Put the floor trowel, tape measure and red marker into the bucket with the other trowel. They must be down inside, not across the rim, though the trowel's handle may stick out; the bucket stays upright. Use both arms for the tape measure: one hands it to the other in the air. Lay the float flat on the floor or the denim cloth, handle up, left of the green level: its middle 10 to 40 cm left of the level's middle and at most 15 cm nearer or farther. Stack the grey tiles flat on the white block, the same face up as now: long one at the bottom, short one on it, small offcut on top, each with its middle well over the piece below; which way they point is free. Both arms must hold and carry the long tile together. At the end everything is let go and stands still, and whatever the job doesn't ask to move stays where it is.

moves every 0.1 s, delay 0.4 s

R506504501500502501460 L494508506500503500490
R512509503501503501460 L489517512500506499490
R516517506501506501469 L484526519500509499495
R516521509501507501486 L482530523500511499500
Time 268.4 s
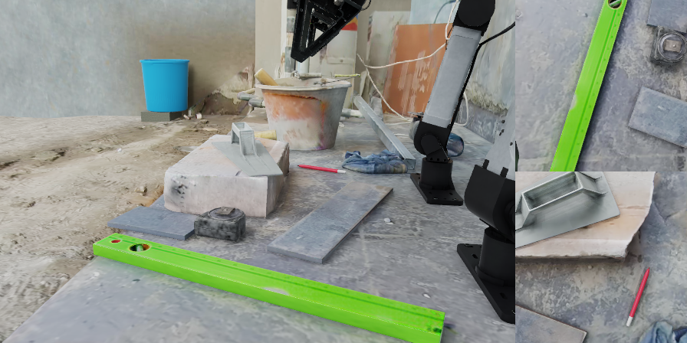C516 R529506509454589506515501599098 L512504386454588508516499599098

R514522508500507501493 L485528521500510499500
R513525509500508500500 L487528522500511499500
R514527509500508500500 L486529524501512499500
R513524508500508500500 L488527523501512499500
R514524509500509501500 L489529525501512499500
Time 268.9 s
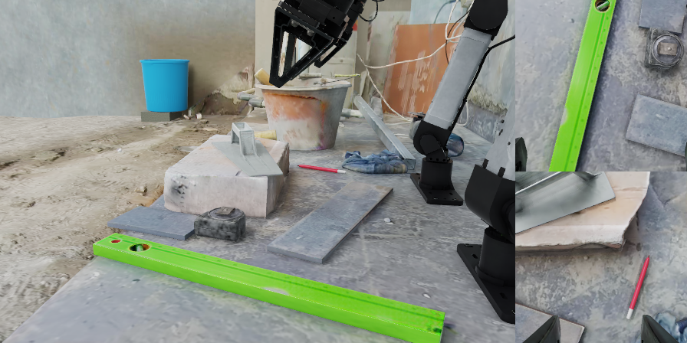C516 R534513511456589507519501598045 L507513392455588512523499597089

R514526510501510502500 L489530527501513500500
R514525509501510501500 L491528525501512500500
R515526508501510501500 L492531525501512499500
R515527509501510502500 L491532526501513500500
R515525508501510502500 L493530525500512500500
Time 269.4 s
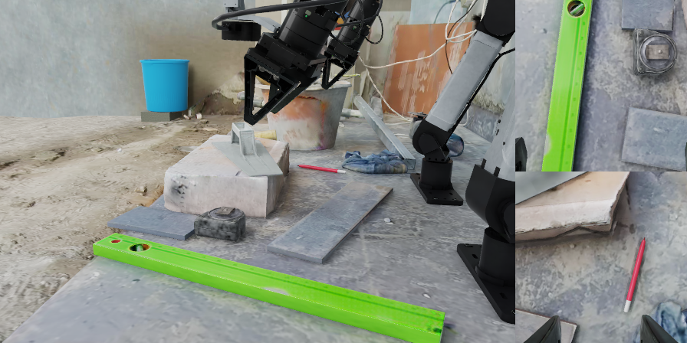C516 R539525513458590510527502596045 L501524400457589517535499594089

R516527507501510502500 L495531525500512499500
R517530507501510501500 L495531527501513500500
R518529506501510500500 L496529525501512500500
R513529507501509500500 L497529523501511499500
R508528507501508500500 L496525521501509500500
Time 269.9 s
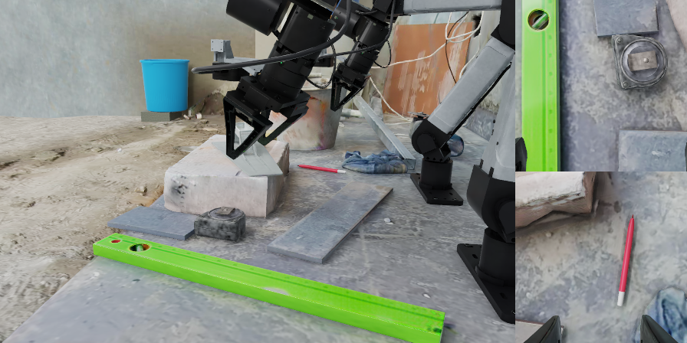C516 R545537516459590515536501593045 L496537408459589522547500588089

R506527506500507499500 L496522519501508500500
R506523505499506499500 L499519516501507499500
R504518506500506499500 L499515514501506500500
R502515505500505500500 L499513512501505500500
R500512505500504500500 L499512511501505500500
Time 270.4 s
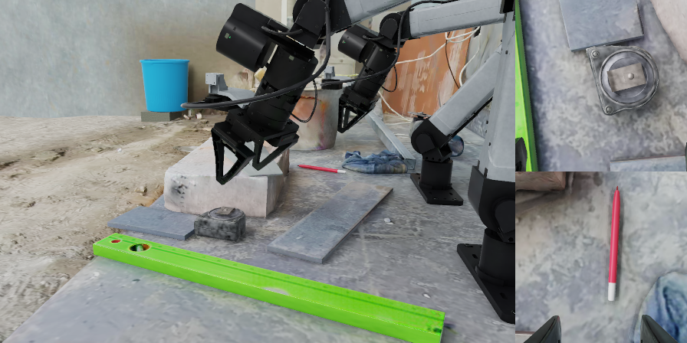C516 R551550517461590519544500590045 L493549416461588526557500582089

R500511504500503500500 L499511509501504500500
R499510504500503500500 L499510509501504500500
R500510504500503500500 L499509509501503499500
R499510504500503500500 L499509509501503499500
R500509504500503500500 L499508508501503500500
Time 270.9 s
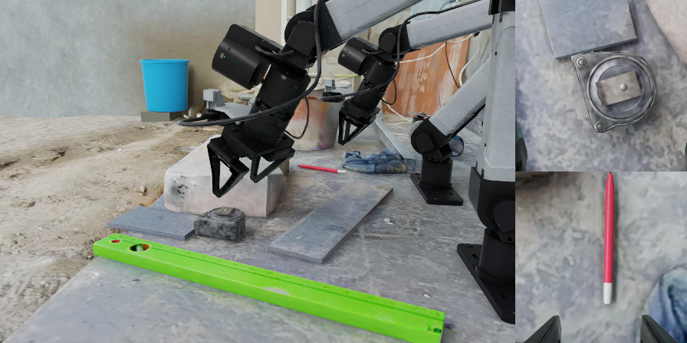C516 R551557518462590520547500588045 L492555419462588528560500580089

R500506503500503500500 L499505507502503500500
R500503503500503500500 L501504506
R500502503500503500500 L501503506
R500501503500503500500 L501502506
R500500503501503501500 L501502505
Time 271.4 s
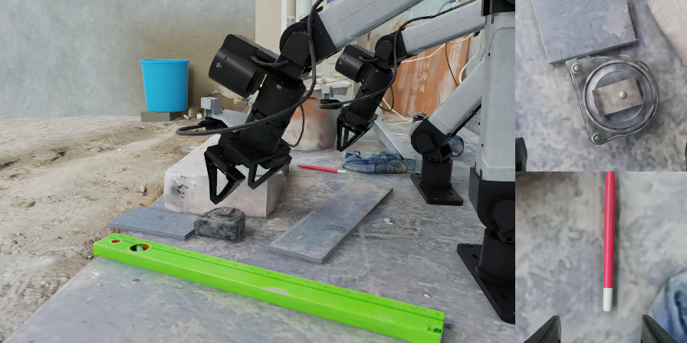C516 R551561519463591519547500588045 L491557421463588528560500580089

R500500504501503501500 L501502505
R500500503501503501500 L501502505
R500500503501503501500 L501502505
R500500503501503501500 L501502505
R500500503501503501500 L501502504
R499500503 L501502504
R500500502 L500501503
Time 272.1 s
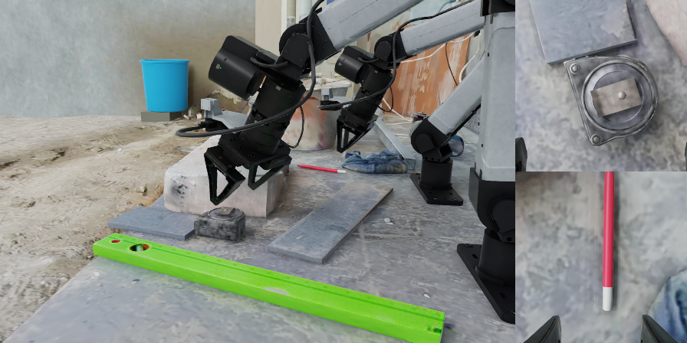C516 R551561519464591519547500588045 L491558421463588528561500580089

hold
hold
hold
hold
hold
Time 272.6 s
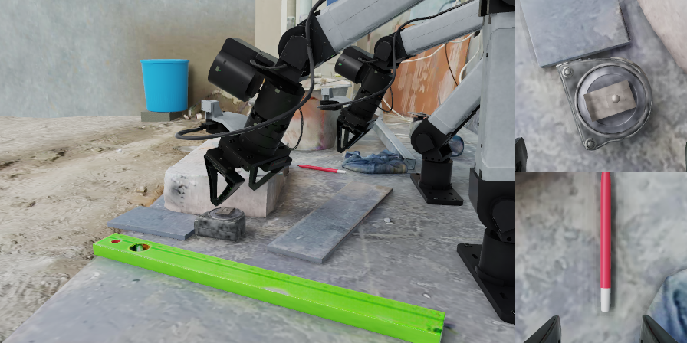C516 R551561519464591520548500587045 L491558422464588530562499578089

hold
hold
hold
hold
R496507503 L498507503500496501500
R493515505 L496514506500492501500
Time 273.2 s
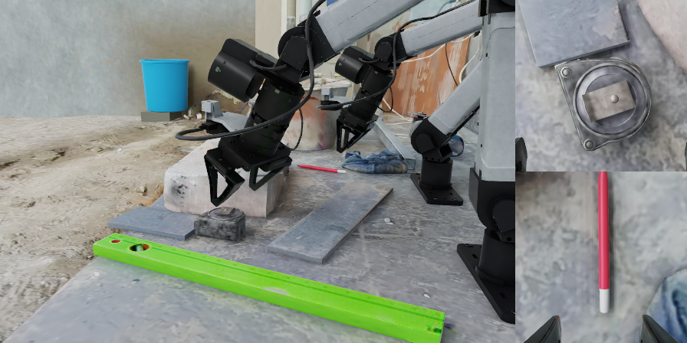C516 R551561519464591520550500587045 L491559422464588530562499578089

R492524506 L496525507499489498500
R494527505498500498500 L496529503498487496500
R496523503498500497500 L496524500498487497500
R497518502 L496519497498489498500
R496516502 L495515497498492499500
R498515501 L495515496498493499500
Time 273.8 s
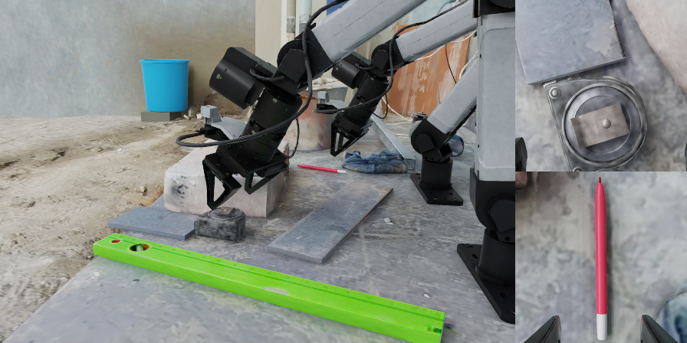C516 R548565522462590522550500587045 L489563426461587531560499580089

R499514501 L497514496498494499500
R499510500 L498510496498495499500
R499509500 L499509496499496499500
R499509500 L497509497499496499500
R499511500 L497510497499496499500
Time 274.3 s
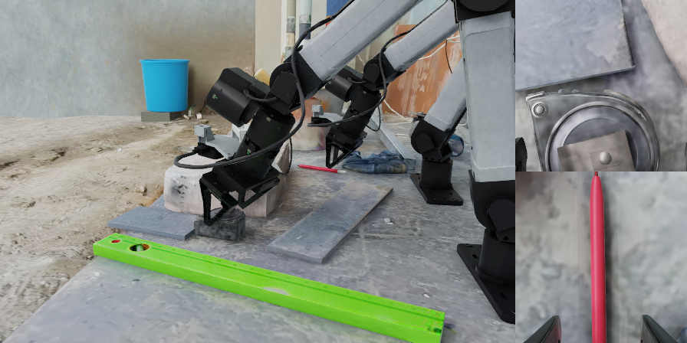C516 R546572524463590522550500587045 L487569428460587528555499584089

R499511500 L497510497498496499500
R500508499 L498506497499496499500
R500505498 L498503496499496500500
R501503498 L498500496499496500500
R501503498 L499500496499497500500
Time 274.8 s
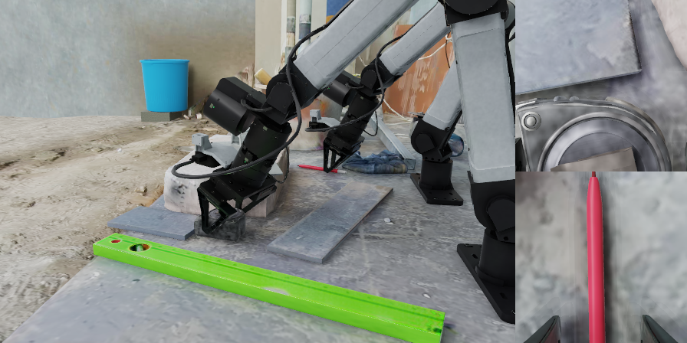C516 R545575525463590522550500586045 L486573429460588527554499584089

R501504498 L499501495499497500500
R501503498 L499501495499497500500
R501503498 L499501495499497500500
R501503498 L499501495498497500500
R501503498 L499501495498497500500
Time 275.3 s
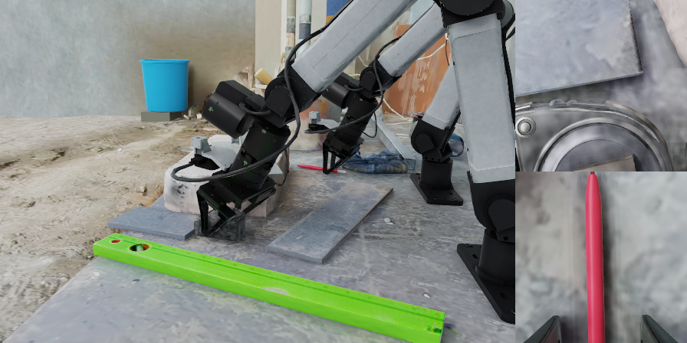C516 R544576525463590522551500586045 L486574429460588527554499584089

R501503498 L499501495499497500500
R501503498 L500501496499497499500
R501503498 L500501496499497499500
R501503498 L500501496499497499500
R501503498 L499501496499497500500
R501503498 L500501496499497500500
R501503498 L500501497
R501503498 L500501497
R501503498 L500500497
R501503498 L500501497
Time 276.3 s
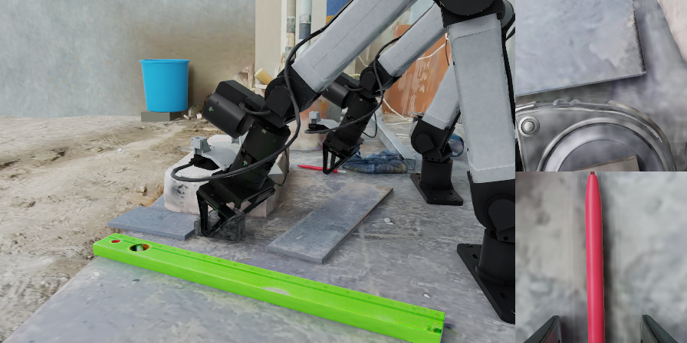C516 R544576525463590522551500586044 L485574429460588526553499585089

R501503498 L500501497
R501503498 L500501497
R501503498 L500501497
R501503498 L500501498
R501503498 L500501498
R501503498
R501503498
R501503498
R501503498499499499460 L501500499500500499460
R501503498499499499460 L501500499500500499460
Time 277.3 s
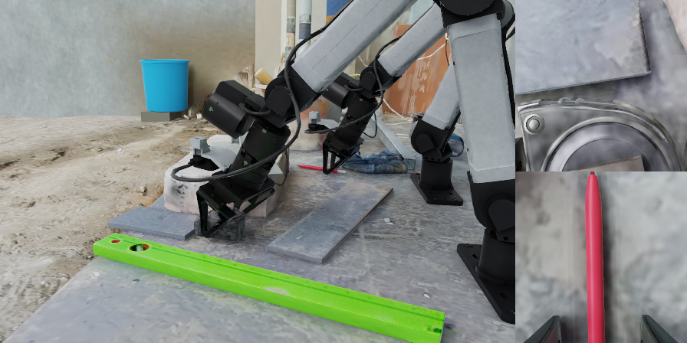C516 R544576525463590522551500586044 L485574428459588525552500586089

R501503498499500499480 L501500500500500499460
R502503499499500498493 L501500499500500499460
R502503499499500498493 L501500499500500499460
R502503499499500499493
R502503499 L496491501501500502490
R502503499 L491482503502500504490
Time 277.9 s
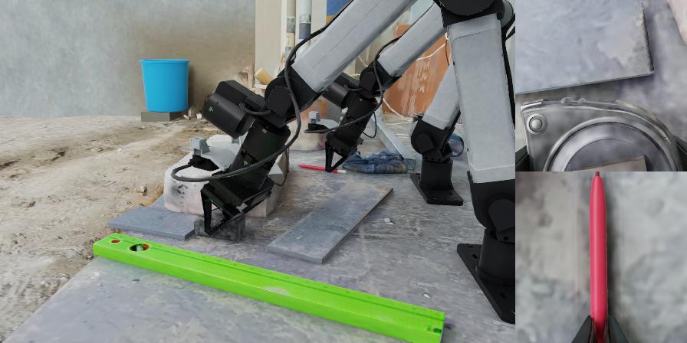C516 R544576525463590522551500586007 L485574428459588525551500586067

R496494503501500501493 L488473504502500506490
R491486507503500504493 L485463505503500507490
R488476509504500505493 L480448504505501508490
R486467511505500506493 L474433504507502511490
R483454513506500507493 L462419508514507516490
R484461512505500507493 L465428507513507516490
R484458512505500506493 L465428509516510517490
R485455512503500505493 L473438519516514515490
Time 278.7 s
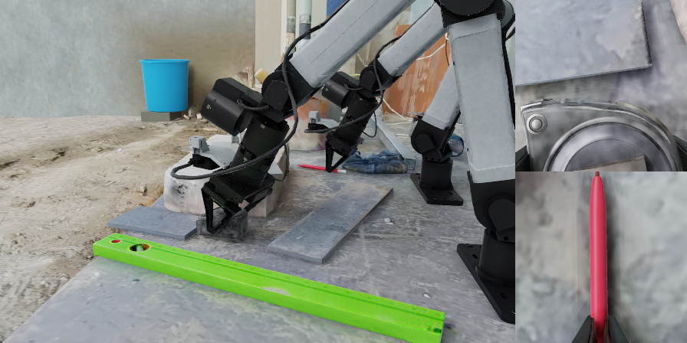C516 R544575525463590522551500586007 L486572428462590523551499586067

R481446516504501506493 L473439527517516515490
R479447518505501507493 L477446529516517514490
R480450518504501507493 L480452535516518513490
R482452518504501506493 L483456538515518512490
R483456517503501505493 L486458537514517512490
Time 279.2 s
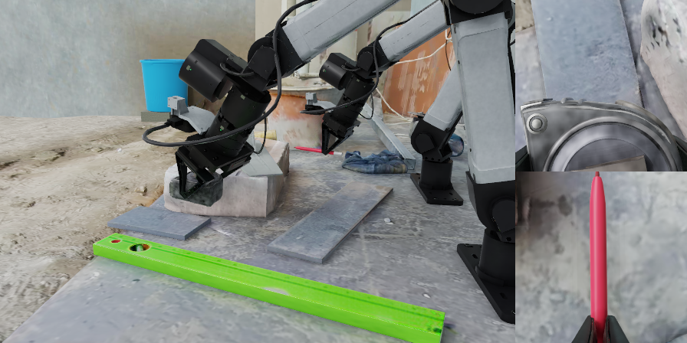C516 R541563527461589523551499586007 L475556429455581538556493583067

R484454517503502506493 L489456541515518512490
R486452517503502506493 L491455545515519512490
R486452517504502507493 L494456548514519512490
R487450518504503507493 L498456551515521512490
R489450517503503506493 L500456552515521512490
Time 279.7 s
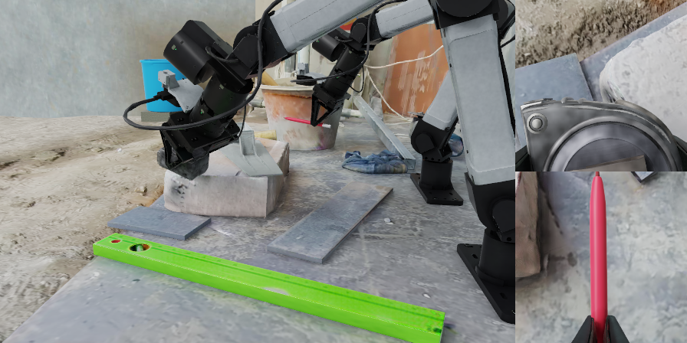C516 R534547533457586527551499586007 L469547439455570556568486572067

R490454516503503506493 L501458546514520511490
R492454516503503506493 L504459547514520510490
R494455517503504505493 L505458549515521511490
R495458516503504505493 L505459545514520511490
R497460518503504505493 L510460546514521511490
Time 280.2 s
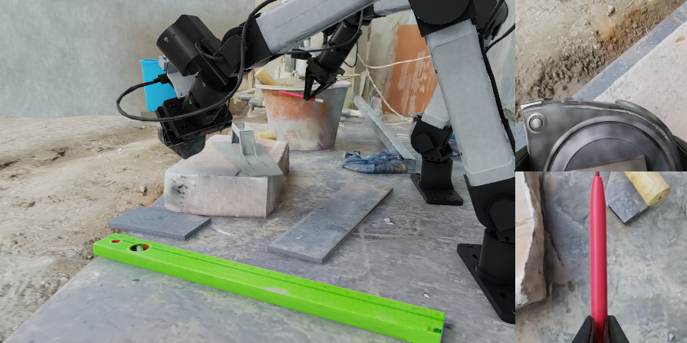C516 R530531538454583531553499585007 L467541455463558572581482556067

R500461520502506504493 L511459547515522511490
R500465519501505504493 L511460542514520511490
R501467521501506503493 L515461543514521511490
R503469524500507502493 L517461544515522511490
R502472522501507503493 L515462539514520511490
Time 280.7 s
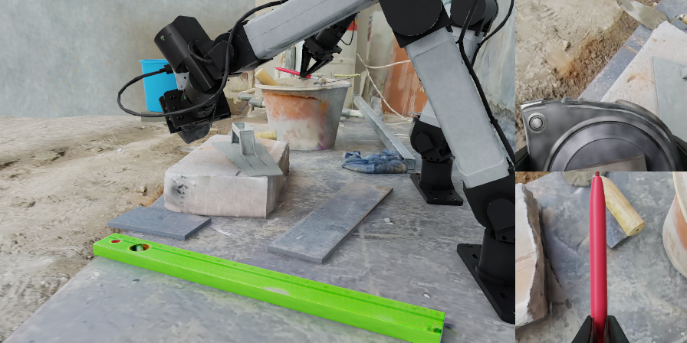C516 R528518544453581534557499582007 L468536470475547585591480537067

R504474525501508502493 L520463539514521511490
R508475527500509501493 L522462540515522511490
R508477526500508501493 L519463533514520511490
R510479529500509501493 L524464534514521511490
R512480531500511501493 L526464535514522511490
